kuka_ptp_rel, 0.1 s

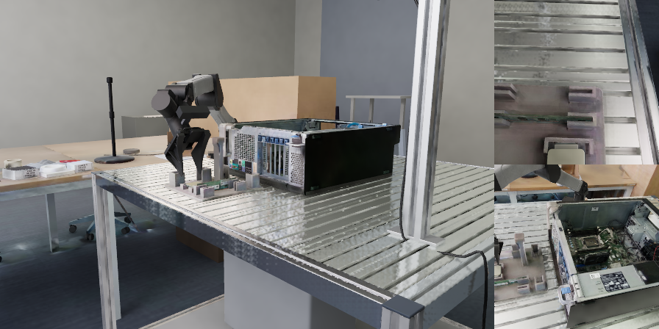R joints -23 151 141 -51 -34 -48, 570 -164 61, 59 36 -72, 55 -84 3, 58. Camera 1677 -135 283, -98 12 -18, 12 99 0

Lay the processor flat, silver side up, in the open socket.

PTP_REL {A1 0.01, A2 0.30, A3 0.17, A4 -0.12, A5 0.04, A6 -0.24}
